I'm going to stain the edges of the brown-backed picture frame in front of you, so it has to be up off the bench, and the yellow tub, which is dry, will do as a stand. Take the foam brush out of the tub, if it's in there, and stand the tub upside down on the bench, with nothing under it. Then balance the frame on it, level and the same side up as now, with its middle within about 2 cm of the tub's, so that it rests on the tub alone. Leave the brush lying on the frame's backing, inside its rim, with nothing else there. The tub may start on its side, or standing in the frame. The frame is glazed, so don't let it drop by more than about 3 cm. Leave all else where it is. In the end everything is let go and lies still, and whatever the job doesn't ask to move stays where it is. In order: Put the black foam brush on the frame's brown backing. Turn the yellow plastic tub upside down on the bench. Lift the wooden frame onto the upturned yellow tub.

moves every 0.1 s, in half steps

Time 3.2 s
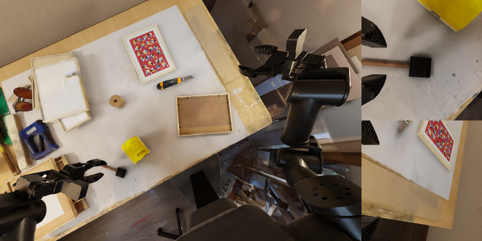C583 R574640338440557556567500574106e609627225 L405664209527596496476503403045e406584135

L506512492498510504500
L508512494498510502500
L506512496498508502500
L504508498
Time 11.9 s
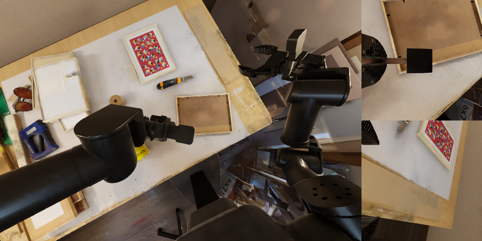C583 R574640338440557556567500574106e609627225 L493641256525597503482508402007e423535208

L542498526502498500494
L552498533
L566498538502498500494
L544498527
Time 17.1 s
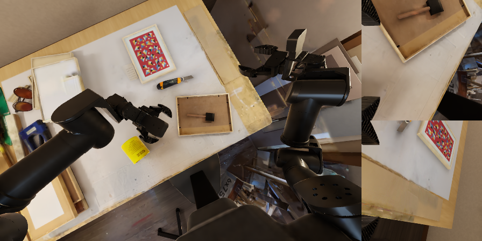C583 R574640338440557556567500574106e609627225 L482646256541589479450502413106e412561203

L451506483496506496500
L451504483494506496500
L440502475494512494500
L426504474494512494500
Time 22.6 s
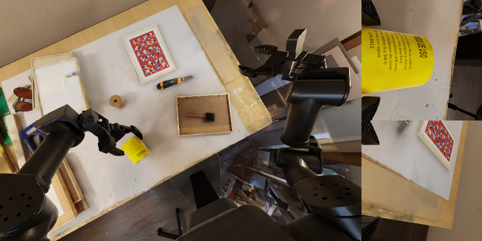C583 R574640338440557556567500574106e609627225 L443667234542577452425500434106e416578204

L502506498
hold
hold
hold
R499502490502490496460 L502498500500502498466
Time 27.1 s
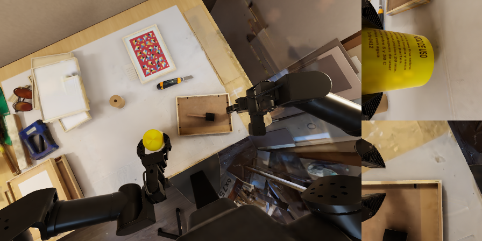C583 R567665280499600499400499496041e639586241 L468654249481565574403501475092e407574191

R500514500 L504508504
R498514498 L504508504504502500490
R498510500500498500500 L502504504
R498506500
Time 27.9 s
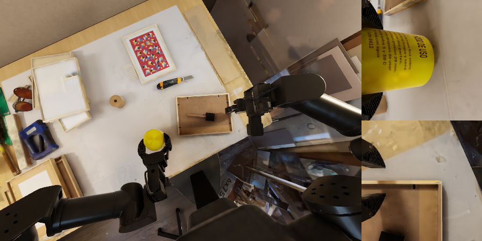C583 R567667280500600499400500494040e638588241 L468656250481564575403501475092e408576192

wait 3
L500502500
L500506500
L500510500
L500512500
L500510500
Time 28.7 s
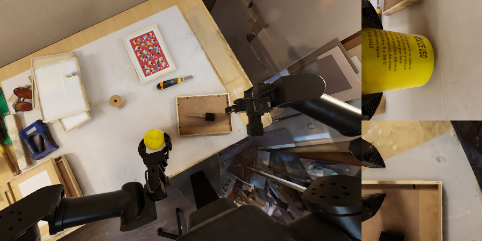C583 R567667280500600499400500494040e638588241 L468657250481564575403501475092e408577192

L500508500
L502506500
L502506500
L500506500
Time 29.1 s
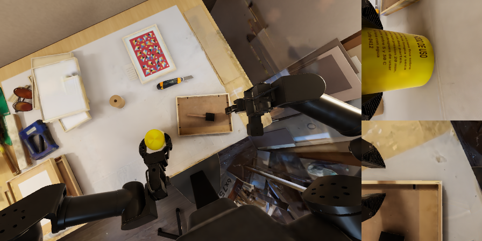C583 R567667280500600499400500494040e638588241 L469659250482564575403501475092e408578192

L498506500
L500506500
L500508498
L500510498
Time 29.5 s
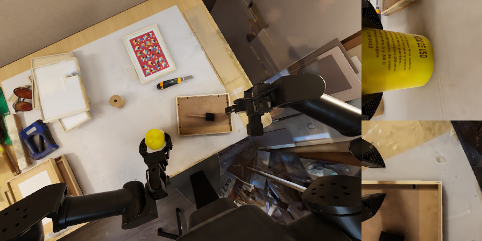C583 R567667280500600499400500494040e638588241 L469659250482563576403502475092e408579192

L500500500500500500490
L500500500
hold
hold
L500500498500500500514
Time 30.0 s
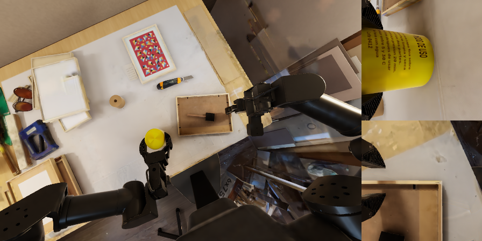C583 R567667280500600499400500494040e638588241 L469659251482563576403502475092e409579192

L500500498500500500514
L500500498500500500512
L500500498500500500507
hold
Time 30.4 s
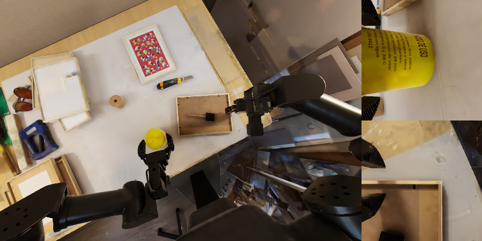C583 R567667280500600499400500494040e638588241 L469659251482563576403502475106e408579192

hold
L500472498
L500442500
L507412510498500498460
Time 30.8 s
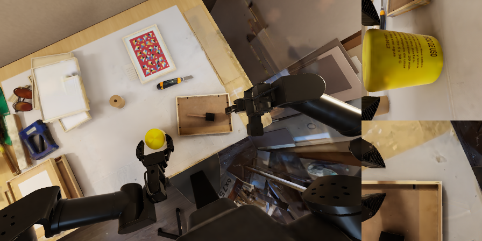C583 R567667280500600499400500494040e638588241 L469652250482564575403501475104e408574192

L513394515496500498460
L534418536490504497460
L551456549484506495460
L558468559484506495470
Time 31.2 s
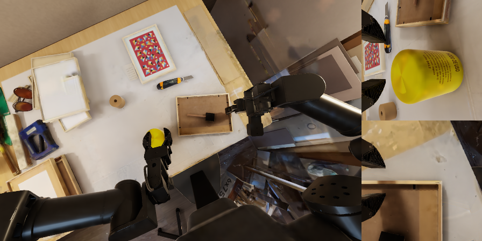C583 R567667280500600499400500494040e638588241 L475641254484572568403501476060e409562197

L535476544492504498480
L535478546492504496491
L545490545482504495500
L554478563482504495500
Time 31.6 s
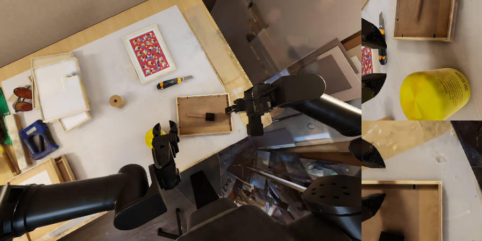C583 R567667280500600499400500494040e638588241 L483639261488580558402501479041e415554206

L535484544490504499500
L533492544488504497500
L543512542474506496500
L537502550482504495500
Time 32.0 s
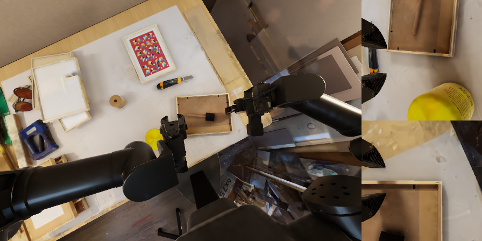C583 R567667280500600499400500494040e638588241 L492640269492589545401500483041e422551213

L526524539482504495500
L524552527472508496500
L515542521480504497500
L505544516484502499500
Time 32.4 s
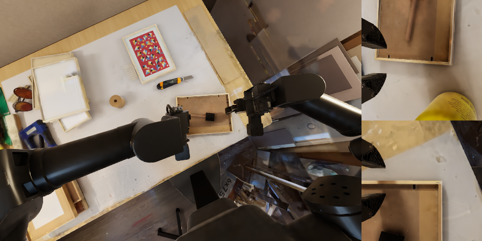C583 R567667280500600499400500494040e638588241 L497648274497595530401501488041e430553220

L504560504480506497500
L498564504482504497500
L496548504486502499500
L498540502490502499500
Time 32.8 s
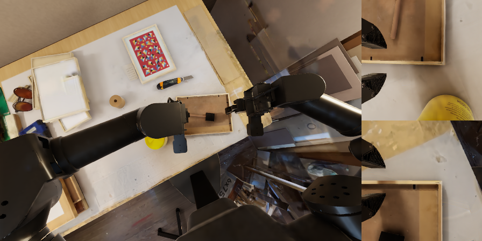C583 R567667280500600499400500494040e638588241 L497659274500598518400501492041e434558223

L498534502
L498530502496500500500
L500522502e502532502
L500518502e498534498
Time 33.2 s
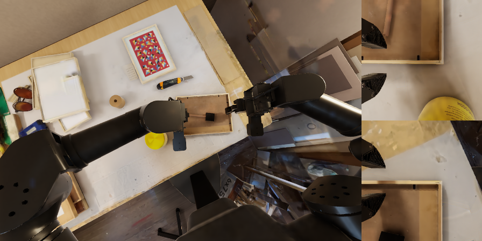C583 R567667280500600499400500494040e638588241 L497664274499599516400501493041e435562224

L502516502
L500514504498500500500
L500514504
L500516502498500498500e502524500
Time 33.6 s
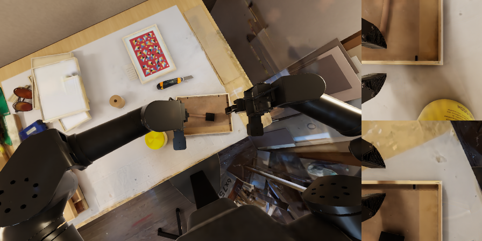C583 R567667280500600499400500494040e638588241 L497667274500599515400501493041e436565224

L500510502e498524496
L500502504
L500498504
L498498504
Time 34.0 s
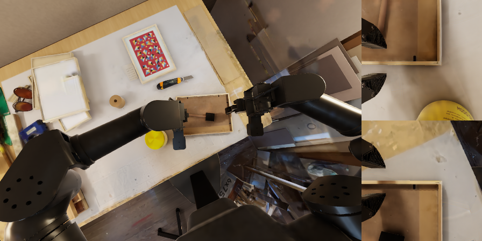C583 R567667280500600499400500494040e638588241 L497668274501599514400502493041e435568224

L498498504
hold
hold
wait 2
R500504498500500500487 L498504500500500502486
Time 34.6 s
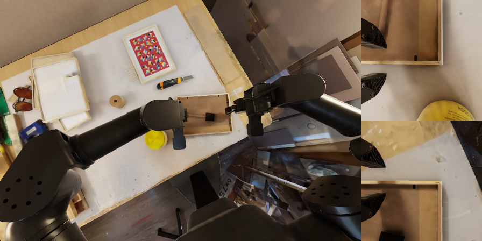C583 R567667280500600499400500494040e638588241 L497668274501599514400502493041e435568224

R498508496500500500487 L496508500500500502486
R498510494500500500490 L498512498500502500490
R498512494 L496514496
R500510496 L498512496e496522494
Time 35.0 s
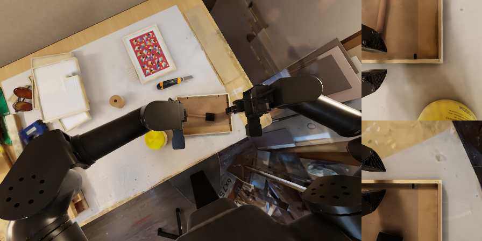C583 R567669280500600500400500494028e638589241 L496669275500599515400501494028e435569223

R500508496 L498510498e496524494
R500508498 L504508498
R500508496 L502506500
R500506498 L500506500
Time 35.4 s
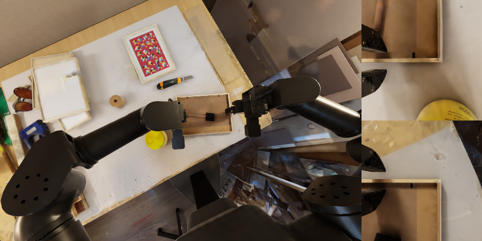C583 R567670279500600500400500494028e638590240 L496671274500599515400501494028e435572223

R502506500 L500506500
R500506498 L502508498
R500506498 L502508498e498520496
R500500500 L500500500
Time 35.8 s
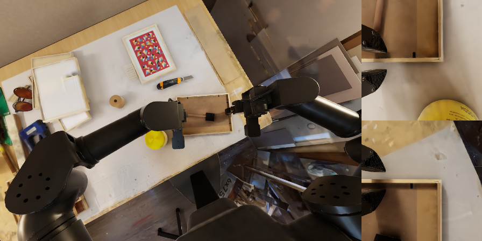C583 R567671279500600500400500494028e638590240 L496671275500599515400501494027e435573223

hold
hold
hold
hold
R500500498500500500473 L502500498500500500473
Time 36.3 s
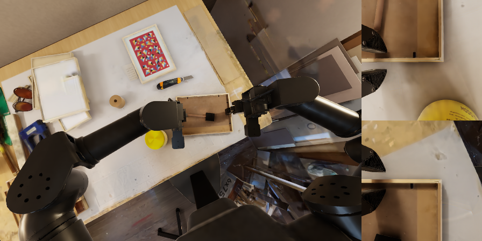C583 R567671279500600500400500494023e638590240 L496671275500599515400501494023e435574222

R500498496500500500473 L502500496500500500473
R502498496500500500481 L502500496500500500482
R502498500500500498494 L502500496500500502494
R502498500500500498494 L500500498500500502494
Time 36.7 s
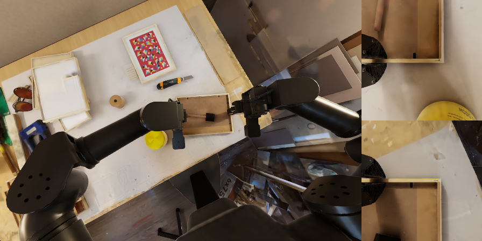C583 R567671279500600499400500494006e638590240 L496671274500599515400501493006e434574222

R500500500500500500494 L498500500500500502494
R500474502 L500476500
R500448502 L500450500
R500434506 L498434504
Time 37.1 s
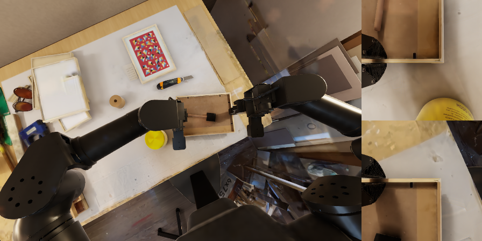C583 R567665278500600499400500494006e639587241 L497665274500599514400501493007e434571222

R498436504 L498436502
R500462504 L498462502
R500488504 L498486502
hold
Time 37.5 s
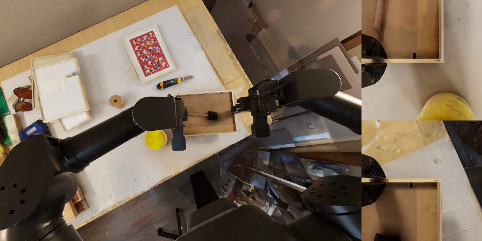C583 R567658279500600499400499494007e640582242 L496659274500599515400501493007e432567221

hold
R494474498 L492474496
R486450495 L484450493
R476428495 L476426493
R469418492 L469418490
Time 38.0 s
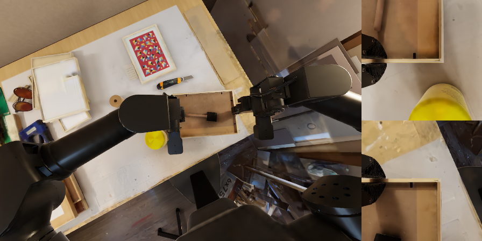C583 R563648276500600498400500494007e639581244 L493648272500599514400501493007e428563218

R453430485e483502525 L451430483
R436446476e470530532 L436446474
R432474470 L430474468
R430492472 L430492470
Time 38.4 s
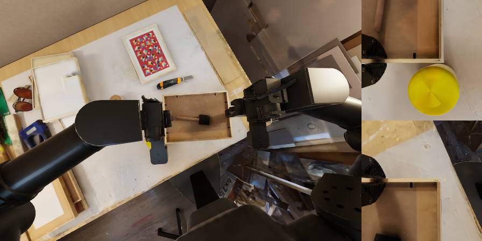C583 R551640271500600499400500495006e633587249 L481640266500599515400501493007e418557210

R447500477e462532528 L444502475
R446500475e464508534 L446504473e467486458
R442500473 L440504471e465484452
R446502475 L444504473
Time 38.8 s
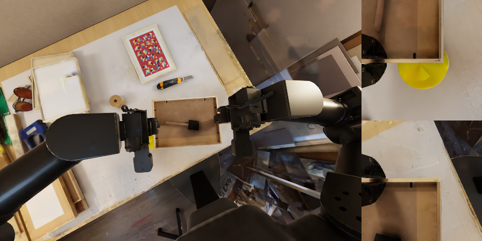C583 R540640265500600499400500495006e625593255 L470640261500599515400501493007e411555201

R446502475 L444506473
R440502473e447496545 L438506470
R449502477 L446506473
R449502477 L446504475
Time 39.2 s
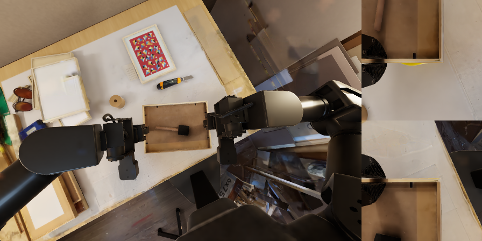C583 R529641260499600499400499495006e615594262 L459641256500599515400501493007e406556192

R440502471e436494542 L438506470
R449502477e444490537 L446506473
R449502479 L446504475
R447502477 L444504473
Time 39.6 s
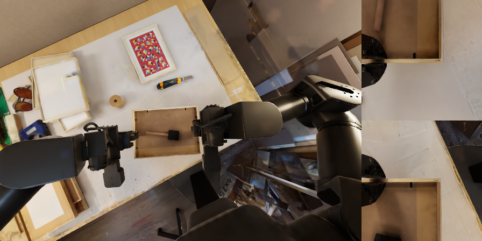C583 R518642255499600499400499495006e604594268 L448642250500599515400501493007e402556183

R450502475e439492526 L448506473
R473500488 L471504486
R478500493 L475502489
R473500490e467480518 L473502488
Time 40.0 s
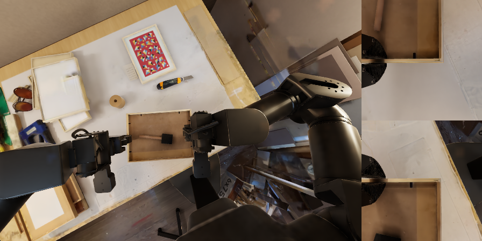C583 R512642252500600499400500494006e596593271 L442642247500599515400501493007e401557177

R473502490e467470522 L471504488
R480500495 L477502491e497490486
R484498497 L482502493e497490488
R486498495 L484500493
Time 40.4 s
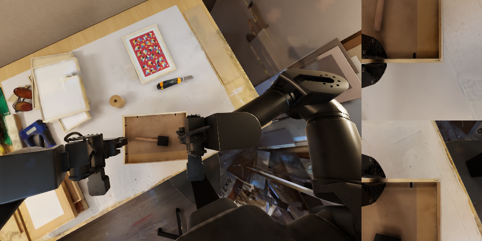C583 R508643249500600499400500494006e590590274 L437643245500599515400501493007e400556174

R488500497e481464517 L486502495
R488500497e481454521 L486502495
R488496501 L486500497
R490498499 L488500495
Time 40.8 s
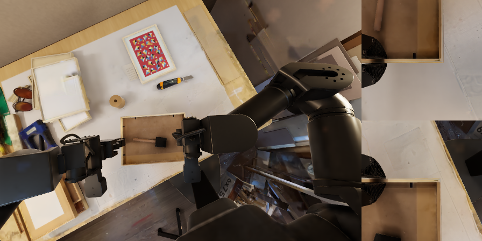C583 R505643248500600499400500494006e587585277 L435643244500599515400501493007e400556172

R494498500 L492500498
R498498502e494478508 L496500500
R498498504e496478508
R498496504
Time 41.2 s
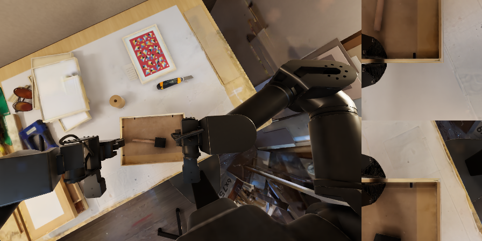C583 R505643248500600499400500494006e586583277 L435643243500599515400501493007e400556172

R500498504
hold
hold
hold
hold
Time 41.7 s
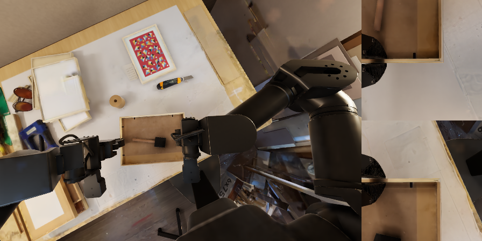C583 R505643248500600499400500494006e586583277 L435643244500599515400501493007e400556172

hold
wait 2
R500504500 L498506500
R500508500 L498510500
R500510500e496476506 L500510500
